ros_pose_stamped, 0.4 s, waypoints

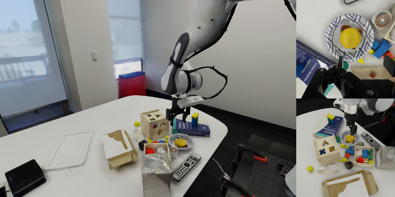R 525 -170 155, 1 0 -100, 44 90 0, 77. Camera 155 518 612, 60 -71 -37, -77 -63 -4
pose: {position: {x: 0.5254, y: -0.1695, z: 0.1554}, orientation: {x: 0.224, y: 0.975, z: 0.000, w: 0.004}}
gripper: {position: 0.0772}

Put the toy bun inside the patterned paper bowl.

pose: {position: {x: 0.5209, y: -0.1684, z: 0.1618}, orientation: {x: 0.226, y: 0.974, z: 0.001, w: 0.000}}
